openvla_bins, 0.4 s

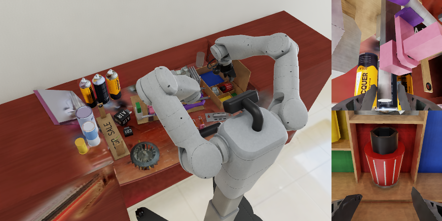R 360 -184 1571, 31 49 81, -46 -68 58, 53. L -75 -55 1369, -68 12 73, -48 68 -55, 25. Camera 1178, 0 -65 -76

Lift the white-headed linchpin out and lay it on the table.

128 128 128 128 128 128 164 128 128 129 128 128 128 0
